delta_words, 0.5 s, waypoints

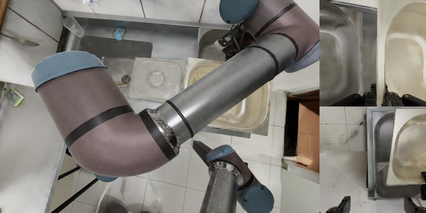R 430 334 76, 5 88 47, -99 -3 16, 88. L 230 531 213, -7 92 -39, -15 -40 -90, 14. Camera 752, -9 99 12, 100 9 0

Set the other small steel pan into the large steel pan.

L right 52 down 20 near 6 ccw 2 close 13
